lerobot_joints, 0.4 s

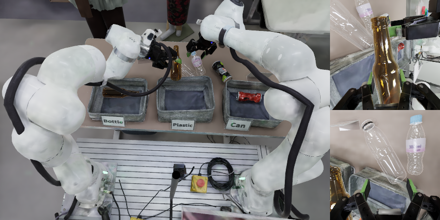R joints 17 16 5 -102 23 122 2, 580 -89 153, -3 37 -93, 19 -91 -36, 81. L joints -52 2 27 -124 -72 128 23, 489 8 199, 1 -82 -58, 0 -58 82, 54. Camera -178 29 1046, 44 2 -90, 4 -100 0
{"right_j1.pos": 17.3, "right_j2.pos": 16.2, "right_j3.pos": 5.5, "right_j4.pos": -101.8, "right_j5.pos": 22.9, "right_j6.pos": 122.2, "right_j7.pos": 2.4, "right_grip.pos": 93, "left_j1.pos": -52.4, "left_j2.pos": 2.3, "left_j3.pos": 27.1, "left_j4.pos": -123.8, "left_j5.pos": -72.2, "left_j6.pos": 128.2, "left_j7.pos": 22.5, "left_grip.pos": 62}

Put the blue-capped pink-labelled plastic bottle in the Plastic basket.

{"right_j1.pos": 23.6, "right_j2.pos": 34.5, "right_j3.pos": 0.3, "right_j4.pos": -79.5, "right_j5.pos": 0.8, "right_j6.pos": 114.0, "right_j7.pos": 9.6, "right_grip.pos": 92, "left_j1.pos": -52.4, "left_j2.pos": 2.3, "left_j3.pos": 27.1, "left_j4.pos": -123.8, "left_j5.pos": -72.2, "left_j6.pos": 128.2, "left_j7.pos": 22.5, "left_grip.pos": 41}
